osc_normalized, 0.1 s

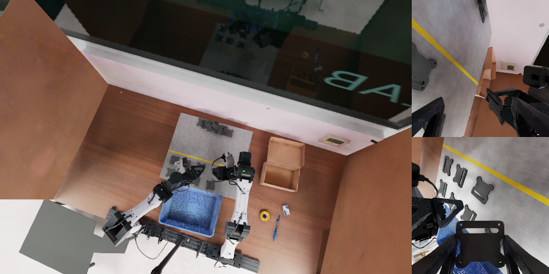R 399 -76 223, -7 69 -72, 40 -64 -65, 49. L 383 7 212, 70 -61 -37, 27 -25 93, 70. Camera 228 -86 1475, 25 10 -96, 31 -95 -1

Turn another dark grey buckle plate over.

[0.009, -0.040, -0.047, -0.026, -0.187, 0.217, 0.88, -0.025, -0.083, -0.029, 0.223, 0.086, -0.004, -0.50]
